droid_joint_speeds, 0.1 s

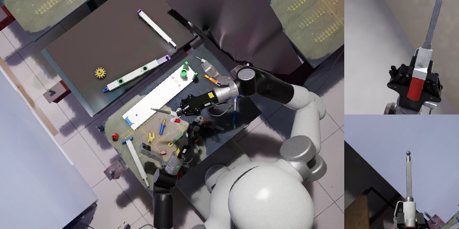R joints 24 47 -15 -121 107 45 2, 384 -14 305, 30 95 -4, 72 -25 -65, 14. L joints 5 36 30 -121 -98 19 -30, 305 -23 237, 34 -83 43, -47 24 85, 29. Camera 329 67 1302, 6 -5 -100, -63 -77 0

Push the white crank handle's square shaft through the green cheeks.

[0.00, 0.00, 0.00, 0.00, 0.00, 0.00, 0.00, 1.00, -0.10, -0.21, -0.07, 0.28, 0.15, -0.26, -0.45, 0.59]
